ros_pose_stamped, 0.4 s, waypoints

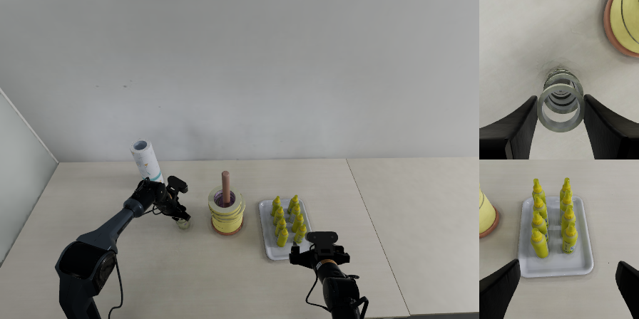R 217 -303 204, 76 -5 -65, -4 -100 3, 99. L 398 141 114, 22 -15 -96, -57 -82 0, 45. Camera -92 -54 963, 66 -4 -75, -4 -100 2
right_pose: {position: {x: 0.2171, y: -0.3034, z: 0.2039}, orientation: {x: 0.908, y: -0.011, z: 0.418, w: 0.021}}
right_gripper: {position: 0.0989}
left_pose: {position: {x: 0.3979, y: 0.1411, z: 0.1136}, orientation: {x: 0.945, y: -0.297, z: 0.130, w: 0.038}}
left_gripper: {position: 0.0451}

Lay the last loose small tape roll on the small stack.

right_pose: {position: {x: 0.2172, y: -0.3035, z: 0.2039}, orientation: {x: 0.909, y: -0.010, z: 0.417, w: 0.020}}
right_gripper: {position: 0.0997}
left_pose: {position: {x: 0.4069, y: 0.1321, z: 0.1005}, orientation: {x: 0.944, y: -0.296, z: 0.138, w: 0.041}}
left_gripper: {position: 0.0000}
